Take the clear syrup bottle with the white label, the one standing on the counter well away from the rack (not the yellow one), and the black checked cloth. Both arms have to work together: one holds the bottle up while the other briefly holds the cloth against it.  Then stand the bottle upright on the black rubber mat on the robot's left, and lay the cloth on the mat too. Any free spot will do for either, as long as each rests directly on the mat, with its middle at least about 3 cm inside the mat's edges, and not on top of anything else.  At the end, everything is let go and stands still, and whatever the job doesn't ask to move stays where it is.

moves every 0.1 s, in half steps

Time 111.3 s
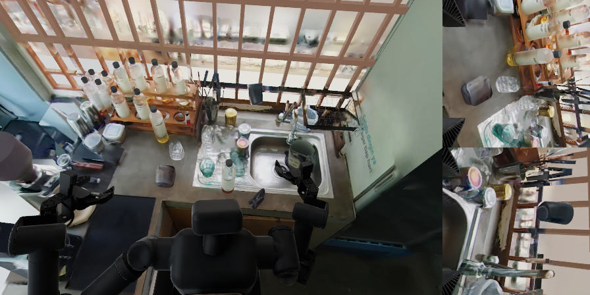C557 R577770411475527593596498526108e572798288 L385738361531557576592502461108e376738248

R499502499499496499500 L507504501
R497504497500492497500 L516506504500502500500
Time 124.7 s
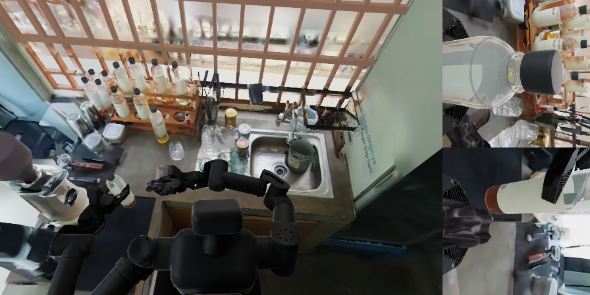C557 R418796380413549506507499600044e555764354 L383778376521543588597500477066e384732237

R428538450499494510490 L401516482500488500490
R434540445497494511490 L411518483501490501490
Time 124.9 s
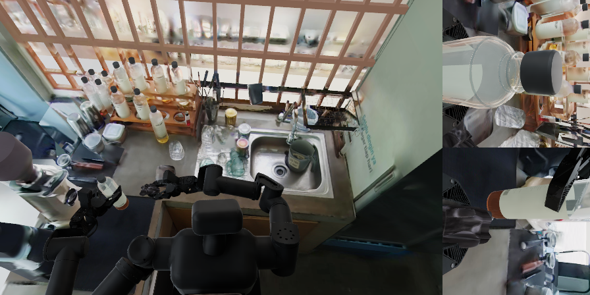C557 R410799375411545504504499600044e550768352 L374779374518543589598500480066e384732237

R444546443497496509490 L429524484500492500490
R451546444499496507490 L443526487500492500490
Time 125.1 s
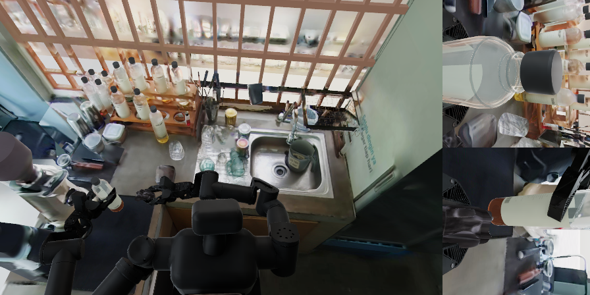C557 R405803370409542503503500600044e547772349 L368782373517543589598500482066e384733237

R458544451499496507490 L462526494
R465546461497498506490 L474526495
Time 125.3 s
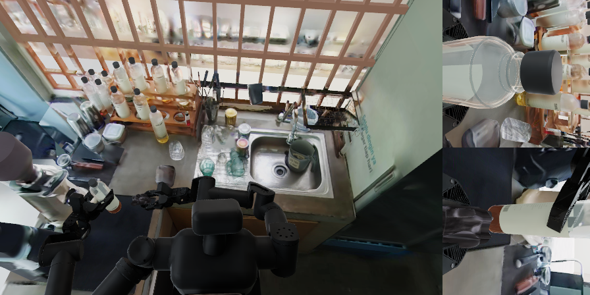C557 R401807366408539502502500600044e544774347 L365784372516543589598500482066e384734237

R474542472 L484520496
R481538479499498501490 L486516497
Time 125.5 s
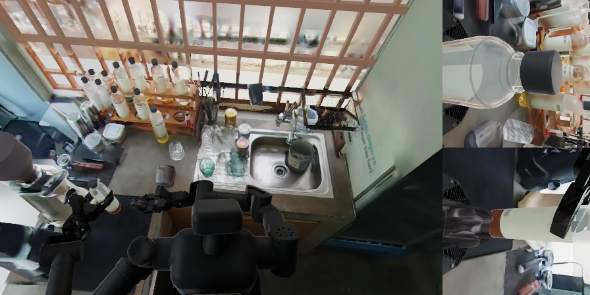C557 R398810363407538502502500600044e542776345 L364786372516543589598500483066e384735238

R488530489 L492508500
R496528496 L492504500
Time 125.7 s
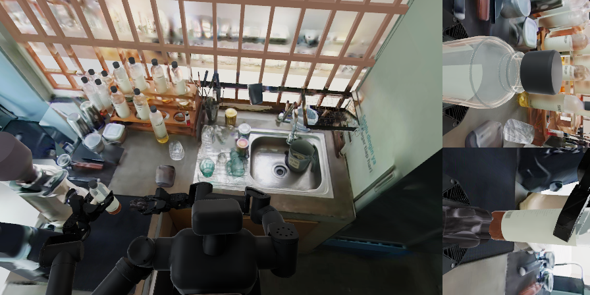C557 R397813363407537501501500600044e541777344 L364787372516543589598500482066e384736238

R497518497 L493502499
R497512497 L493502499
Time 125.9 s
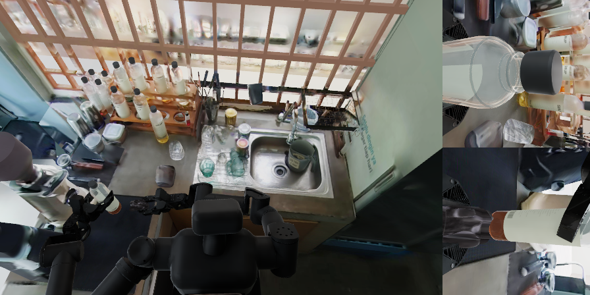C557 R397814363407537501501500600044e540778343 L364787372516542589598500482066e384736238

R499508496 L493502499
R500506497 L493502499
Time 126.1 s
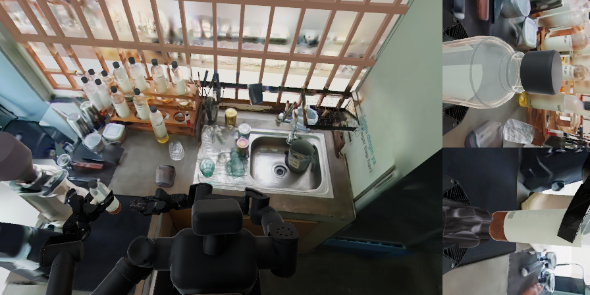C557 R397815363407537501501500600044e540778343 L364787372516542589598500482066e384736238

R500506497 L493502499
R500504497 L493502499
R500504497 L493502499
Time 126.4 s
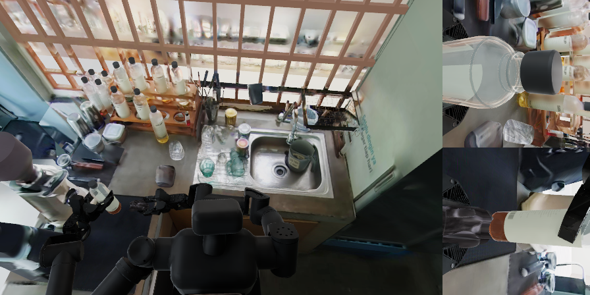C557 R397815362407537501501500600044e540778343 L364787372516542589599500483066e384736238

R501504499 L496502499
L497502497
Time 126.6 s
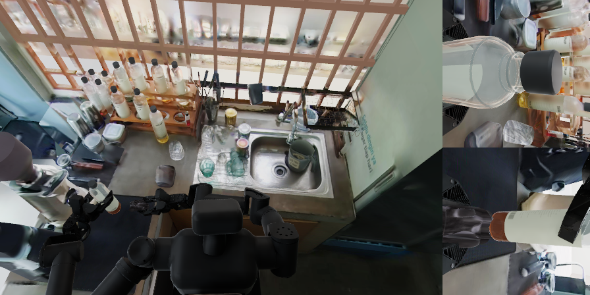C557 R397815362407537501501500600044e540778343 L363787372515542589599500483066e384736238

hold
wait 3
R500502500500500500536 L499502499500500500537
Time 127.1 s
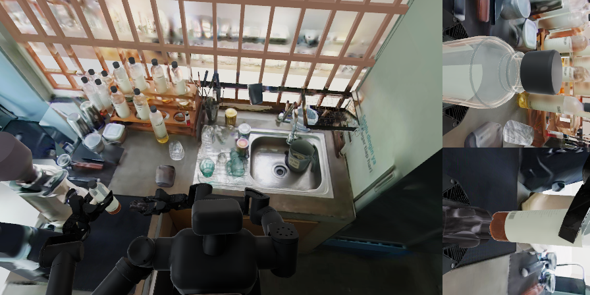C557 R397815362407537501501500600046e540778343 L363787372515542589599500483069e384736238

R500502500500500500536 L499502499500500500537
R500500500500500500530 L500502500499500499530
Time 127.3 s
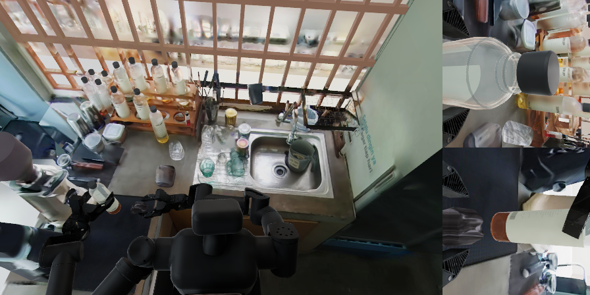C557 R397815362407538501501500600066e540778343 L363786372515542590599500483089e384736238

R499498501500500500513 L501504499497500500513
R501494501 L500502492
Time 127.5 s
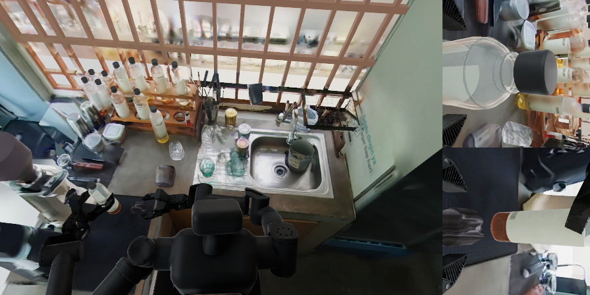C557 R397815362407538501501500600078e540778343 L363786372515542590599500484102e384736238

R504488501 L500502486
R514476503 L498498470
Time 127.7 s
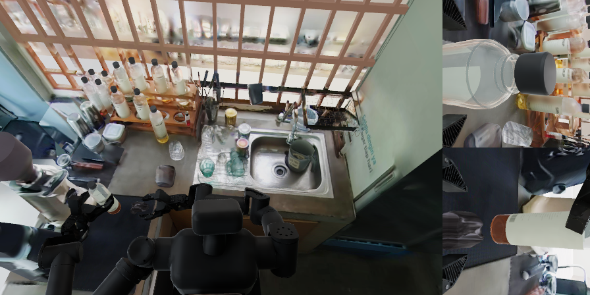C557 R398814361407538500500501600079e541778344 L362785371515542590599501484103e385735237

R524466509 L498492459
R536454512 L492486445
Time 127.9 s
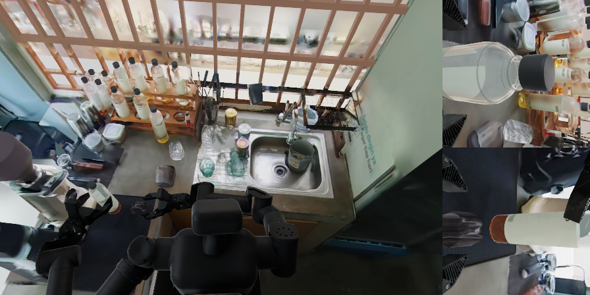C557 R400811361408538500500501600079e544777345 L362784366515542590599500483103e388734234

R544444512 L490482438
R553440515 L489480434
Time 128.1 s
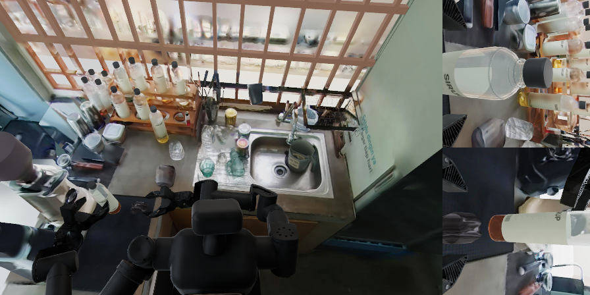C557 R404808361408538500500501600079e548776346 L361782361515542590599500483103e391733231

R557440516 L492480434
R553448517 L492484442
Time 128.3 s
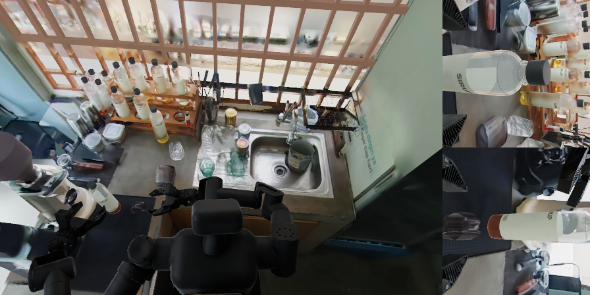C557 R411801362408538500500501600079e555774347 L360779354515542590599500483103e397730227

R544456518 L492488453
R531468514 L495494468
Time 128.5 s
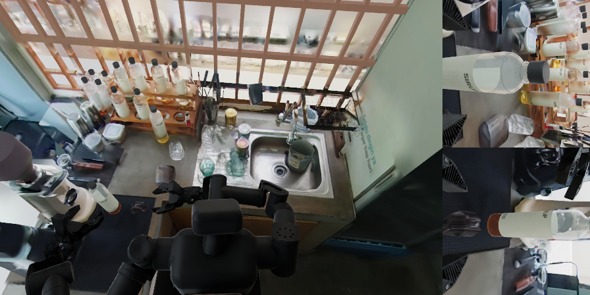C557 R415798363407538500500501600079e558772348 L359777350515542590599501483103e399729225

R520476511 L497498477
R510486507 L500502489
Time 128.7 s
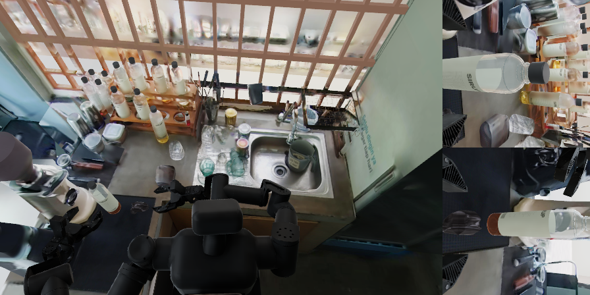C557 R416796363407538500501501600079e560772348 L359776348515542590599501484103e400729225

R504492507 L500504494
R502494507 L501506496
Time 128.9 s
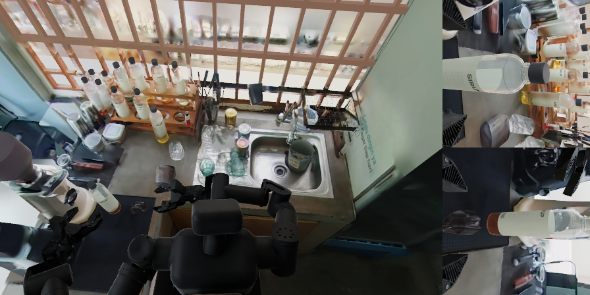C557 R417796364407538500501501600079e560771348 L359776348515542590599501484103e401729224

R500494506 L501506496
R500494506 L501506496
R500496506 L501506496
R500494506 L501506496
R500494506 L503504497
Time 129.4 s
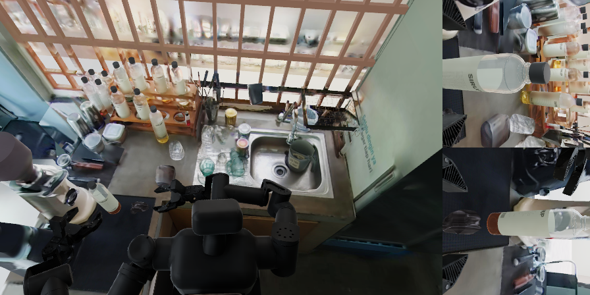C557 R417796364407538500501501600079e560771348 L359777348515542589599501483103e401729224

R500494506
R500496506
